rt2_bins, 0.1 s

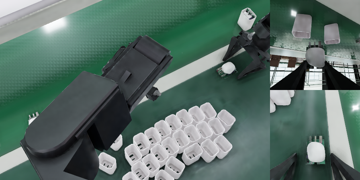R 455 -281 14, -1 71 -71, 100 0 -1, 64. L 565 46 120, 63 24 -74, -41 91 -6, 33. Camera 121 226 915, 40 -23 -89, -49 -87 0

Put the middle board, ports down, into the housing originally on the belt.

0 128 128 128 128 128 128 93 132 123 127 132 127 126 199
